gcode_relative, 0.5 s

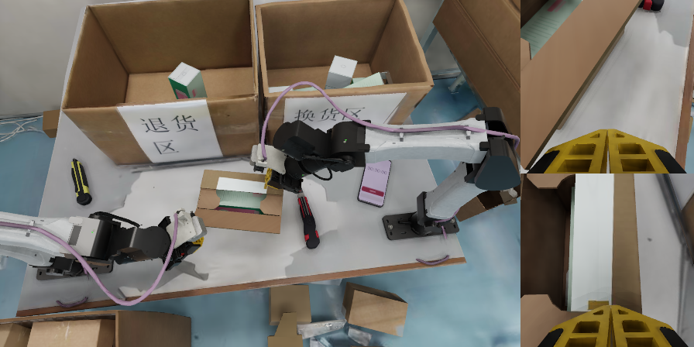R 115 -66 169, 13 59 -80, 98 -21 0, 0. L -6 120 133, 21 -69 -70, -95 -31 2, 0. Camera -205 -24 865, 44 -3 -90, -11 -99 -2

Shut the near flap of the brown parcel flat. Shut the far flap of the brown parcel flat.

T1 G91 G1 X-1.0 Y0.3 Z-7.7 A-0.1 B0.0 C0.2 S0.0
T2 G91 G1 X2.7 Y-14.7 Z-1.8 A0.1 B-0.3 C1.8 S0.0
